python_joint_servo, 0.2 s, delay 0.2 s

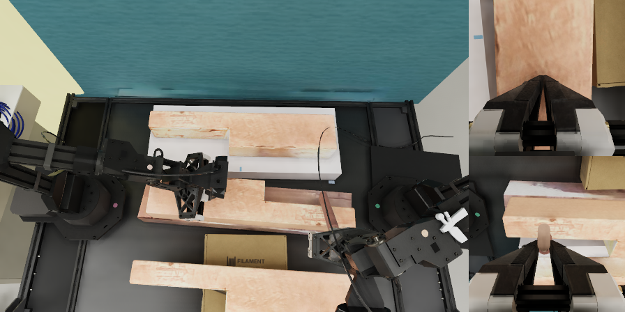R joints 34 -7 4 -9 101 -60, -115 -182 260, 20 -3 -98, 4 100 -2, 11. L joints 0 -12 36 -2 36 5, 0 86 160, -3 -49 -87, -100 5 0, 0. Camera -182 29 915, 35 1 -94, 2 -100 0
right.servo_j([0.598, -0.128, 0.067, -0.156, 1.768, -1.046])
right.gripper.move(0.011)
left.servo_j([0.004, -0.216, 0.635, -0.033, 0.634, 0.086])
left.gripper.move(0.000)

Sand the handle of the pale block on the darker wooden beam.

right.servo_j([0.464, 0.125, -0.256, -0.176, 1.800, -1.169])
right.gripper.move(0.000)
left.servo_j([0.004, -0.204, 0.649, -0.032, 0.642, 0.082])
